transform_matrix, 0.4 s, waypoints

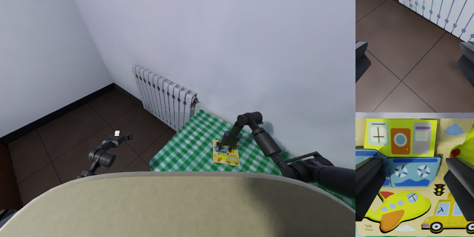R 511 -321 19, 1 -2 -100, -18 -98 1, 57. L 605 414 76, 75 2 -66, 0 -100 -3, 78. Base. Camera 116 4 842, 64 1 -77, 0 -100 -2
right matrix: 0.984 -0.175 0.013 0.511 -0.175 -0.984 -0.015 -0.321 0.016 0.012 -1.000 0.019; gripper: 0.057
left matrix: 0.662 -0.004 0.749 0.605 -0.024 -1.000 0.015 0.414 0.749 -0.028 -0.662 0.076; gripper: 0.078
base: 0.000 0.000 0.000

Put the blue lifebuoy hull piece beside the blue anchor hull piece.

right matrix: 0.985 -0.173 0.013 0.511 -0.173 -0.985 -0.015 -0.321 0.016 0.013 -1.000 0.021; gripper: 0.062
left matrix: 0.659 -0.004 0.752 0.605 -0.023 -1.000 0.015 0.414 0.751 -0.027 -0.659 0.076
